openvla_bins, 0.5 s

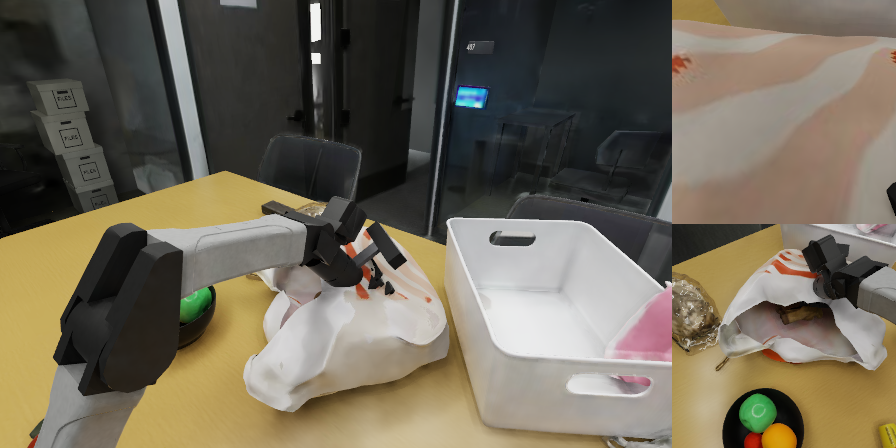R 43 174 685, 56 55 62, 31 55 -77, 42. Camera 510, -2 -89 -46

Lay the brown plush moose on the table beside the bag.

128 126 127 128 128 128 106
